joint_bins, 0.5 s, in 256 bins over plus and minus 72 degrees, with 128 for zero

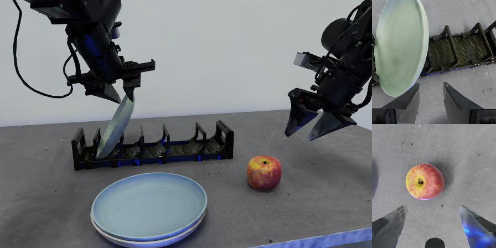R joints -2 69 52 -51 -21 -7, 268 -249 129, 35 34 -87, 22 -94 -28, 61. L joints -27 97 82 -33 -1 -15, 414 83 183, 58 -31 -75, -27 -95 17, 26. Camera -213 88 314, 93 -21 -29, -22 -98 0

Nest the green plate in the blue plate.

162 133 125 137 157 137 254 148 151 162 109 164 137 74
